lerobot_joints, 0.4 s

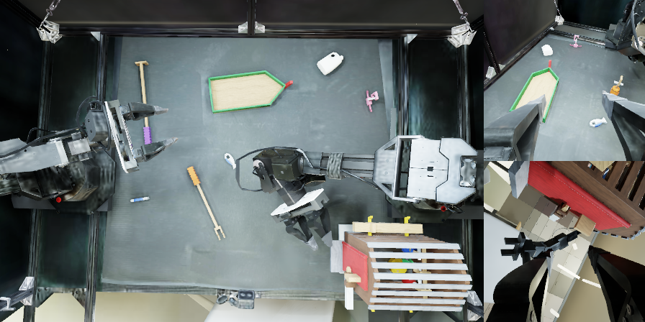R joints -6 31 9 57 118 95, -135 -162 187, -80 -60 -7, 30 -50 82, 37. L joints 24 -41 72 16 -20 -20, 114 176 220, 31 -93 -21, -93 -34 12, 62. Camera -6 -1 870, 7 2 -100, 2 -100 -2
{"right_j1.pos": -6.2, "right_j2.pos": 30.7, "right_j3.pos": 8.7, "right_j4.pos": 56.9, "right_j5.pos": 117.7, "right_j6.pos": 95.0, "right_grip.pos": 60, "left_j1.pos": 24.4, "left_j2.pos": -40.7, "left_j3.pos": 72.1, "left_j4.pos": 15.5, "left_j5.pos": -19.8, "left_j6.pos": -19.6, "left_grip.pos": 100}

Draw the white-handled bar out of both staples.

{"right_j1.pos": -3.7, "right_j2.pos": 31.0, "right_j3.pos": 7.3, "right_j4.pos": 57.6, "right_j5.pos": 118.2, "right_j6.pos": 101.2, "right_grip.pos": 61, "left_j1.pos": 24.4, "left_j2.pos": -40.7, "left_j3.pos": 72.1, "left_j4.pos": 15.5, "left_j5.pos": -19.8, "left_j6.pos": -19.6, "left_grip.pos": 100}
